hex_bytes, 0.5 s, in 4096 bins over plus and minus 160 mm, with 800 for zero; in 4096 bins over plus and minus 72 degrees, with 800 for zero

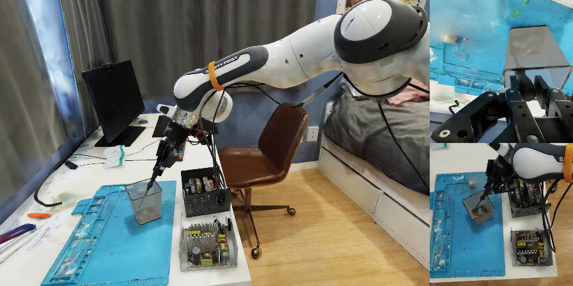R -193 389 684, -48 85 -23, 43 0 -90, 21. Camera 535, -1 40 92, 100 2 0

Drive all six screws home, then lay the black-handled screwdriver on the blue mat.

55F8AC4397FE8D87FFFF1
